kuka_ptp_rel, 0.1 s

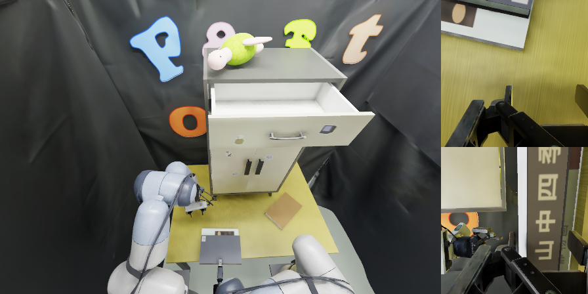R joints 108 82 1 -99 -69 91 92, 133 47 53, 100 -6 -3, -3 0 -100, 64. L joints -14 40 1 -128 -16 148 -8, 401 195 125, -35 -6 -93, -17 98 0, 74. Camera -55 67 1309, 68 -4 -73, -6 -100 1

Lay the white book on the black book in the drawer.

R: PTP_REL {A1 -0.10, A2 -0.10, A3 -0.10, A4 -0.18, A5 -0.12, A6 0.12, A7 0.03}
R: GRIP(64.2)
L: PTP_REL {A1 0.23, A2 0.02, A3 0.17, A4 0.22, A5 -0.03, A6 -0.38, A7 0.06}
L: GRIP(73.7)
